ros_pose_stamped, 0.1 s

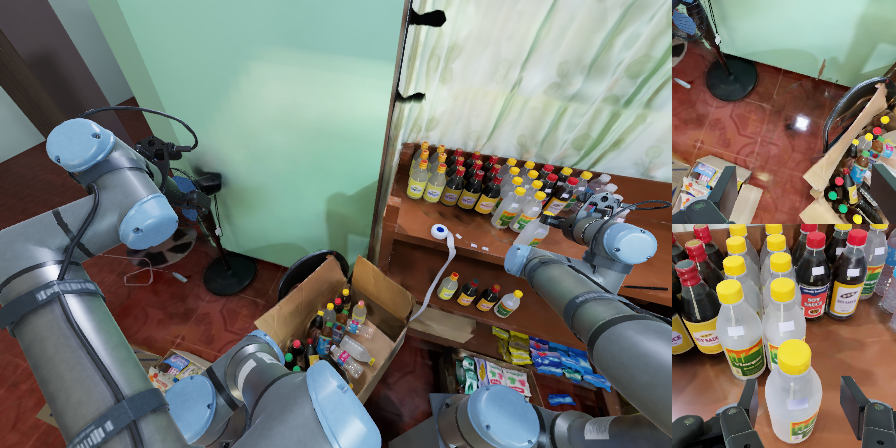R 487 -642 635, 77 -27 -57, -33 -95 0, 58. L 376 395 746, 48 0 -88, 2 -100 1, 88. Camera -109 41 1237, 68 -1 -74, 1 -100 3
right_pose: {position: {x: 0.4870, y: -0.6421, z: 0.6350}, orientation: {x: 0.875, y: -0.147, z: 0.455, w: 0.077}}
right_gripper: {position: 0.0575}
left_pose: {position: {x: 0.3757, y: 0.3949, z: 0.7457}, orientation: {x: 0.969, y: 0.010, z: 0.246, w: 0.002}}
left_gripper: {position: 0.0876}

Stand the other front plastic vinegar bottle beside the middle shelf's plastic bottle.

right_pose: {position: {x: 0.5175, y: -0.6522, z: 0.6180}, orientation: {x: 0.875, y: -0.146, z: 0.455, w: 0.077}}
right_gripper: {position: 0.0584}
